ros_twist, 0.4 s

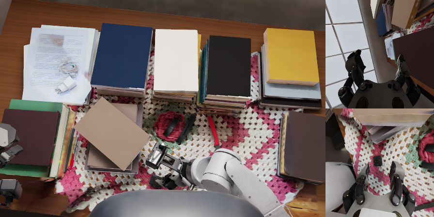R 262 10 67, 2 61 -79, 88 -39 -28, 58. L 310 386 265, 77 -54 -34, -28 19 -94, 95. Camera 188 6 1001, 29 2 -96, 6 -100 0

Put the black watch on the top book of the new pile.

right_twist: {linear: {x: -0.059, y: -0.013, z: -0.013}, angular: {x: -0.44, y: -0.50, z: 0.31}}
right_gripper: {position: 0.058}
left_twist: {linear: {x: 0.000, y: 0.000, z: 0.000}, angular: {x: 0.00, y: 0.00, z: 0.00}}
left_gripper: {position: 0.095}
